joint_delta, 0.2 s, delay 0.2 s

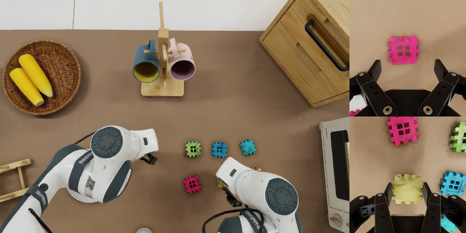R joints -14 -9 40 -147 20 142 -83, 393 -168 62, -1 13 -99, 100 10 0, 53. L joints -20 14 -9 -123 -6 137 9, 497 122 41, -5 -7 -100, -53 -84 9, 87. Camera 487 4 911, 15 -1 -99, -2 -100 1

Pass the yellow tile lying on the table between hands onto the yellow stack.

R474540537497371526618489 L459536524528591508417501
